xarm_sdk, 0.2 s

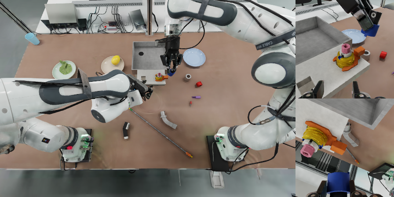R 338 -113 334, -76 -3 -65, 31 -89 -32, 34. L 273 21 291, 66 -54 -53, -63 -78 0, 42. Camera -54 20 937, 35 1 -94, -1 -100 -1
right.set_servo_cartesian([337.6, -113.2, 333.8, -153.4, 43.7, 38.3])
right.set_gripper_position(341)
left.set_servo_cartesian([273.0, 21.1, 290.9, 179.5, -58.1, -38.7])
left.set_gripper_position(425)

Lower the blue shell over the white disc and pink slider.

right.set_servo_cartesian([341.6, -77.1, 350.9, -164.0, 50.2, 21.7])
right.set_gripper_position(0)
left.set_servo_cartesian([273.1, 21.1, 290.9, 179.5, -58.1, -38.7])
left.set_gripper_position(423)
